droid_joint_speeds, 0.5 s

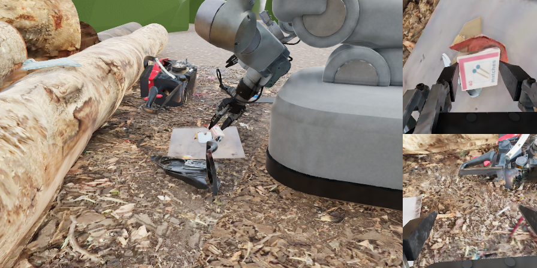R joints -121 49 43 113 33 -2 -6, 304 -345 219, 79 19 -58, 25 -97 2, 101. L joints 42 -76 71 -90 -69 21 -79, 249 -48 56, 58 1 -82, -49 -80 -35, 49. Camera -86 1045 444, 31 -89 -34, -94 -33 0

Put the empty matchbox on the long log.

[0.00, 0.00, 0.00, 0.00, 0.00, 0.00, 0.00, 0.00, -0.17, 0.20, -0.15, -0.35, -0.33, 0.28, 0.15, 0.56]
